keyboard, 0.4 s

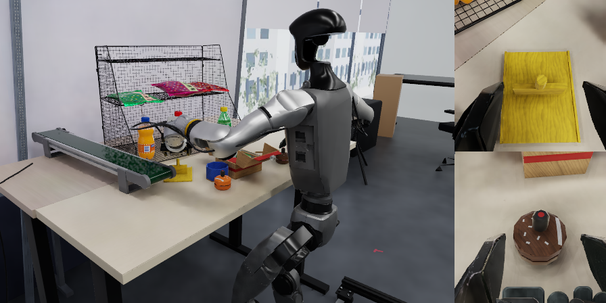R 227 393 1220, -70 50 -51, -59 1 81, 60. L -157 361 1053, -8 64 77, 99 0 10, 60. Camera 443, 0 32 95, 100 -1 0

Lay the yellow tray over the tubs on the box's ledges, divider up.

L> a2 f26 w14 q1 x22
